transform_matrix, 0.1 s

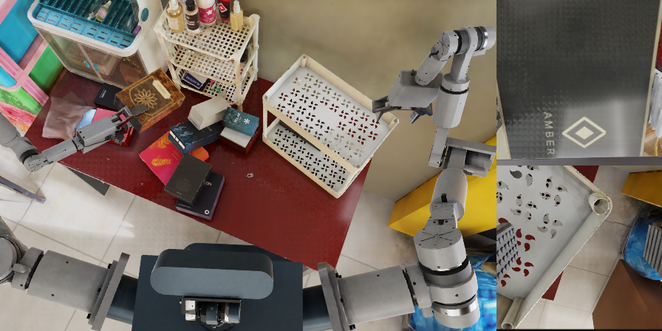R 453 -426 359, -1 -3 -100, -3 -100 3, 81. L 491 295 257, 64 -70 -31, -2 39 -92, 62. Camera -40 -48 1334, 33 1 -94, 4 -100 0
right matrix: 0.999 -0.031 -0.012 0.453 -0.031 -0.999 -0.029 -0.426 -0.011 0.029 -1.000 0.359; gripper: 0.081
left matrix: -0.770 -0.022 0.638 0.491 -0.594 0.392 -0.703 0.295 -0.235 -0.920 -0.315 0.257; gripper: 0.062

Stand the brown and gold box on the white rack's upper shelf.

left matrix: -0.856 0.185 0.483 0.490 -0.391 0.379 -0.839 0.220 -0.338 -0.906 -0.252 0.300; gripper: 0.020
